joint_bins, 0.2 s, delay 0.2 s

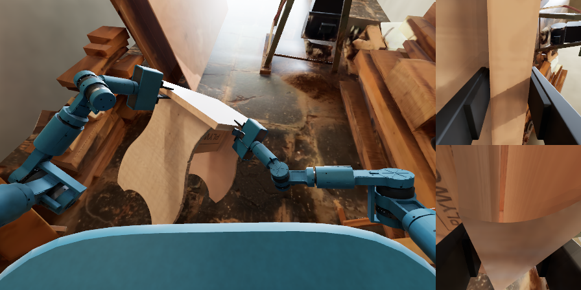R joints 142 -74 -10 83 -34 -51 -128, 612 -83 653, 88 40 -25, 42 -45 79, 30. L joints -128 -78 132 -101 -27 68 -101, 679 189 782, 62 -50 -61, 47 -39 79, 28. Torso joints 16. Base. Camera 65 -1 1262, 59 -1 -81, -2 -100 -1

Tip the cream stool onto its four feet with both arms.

129 126 127 130 132 123 124 61 130 130 127 124 129 128 127 60 128 128 128 128
